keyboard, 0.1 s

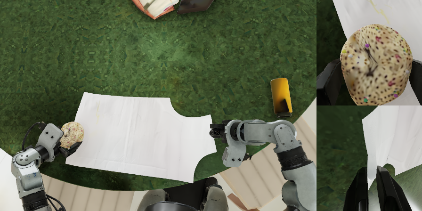R 87 775 84, -47 88 8, -88 -47 1, 8. L -359 803 81, 41 75 52, 78 0 -62, 70. Camera 849, -10 97 21, 100 10 0

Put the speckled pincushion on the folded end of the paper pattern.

R> a15 r9 w3 k1 e3 j3 x8 L> d21 r1 w6 e4 x40
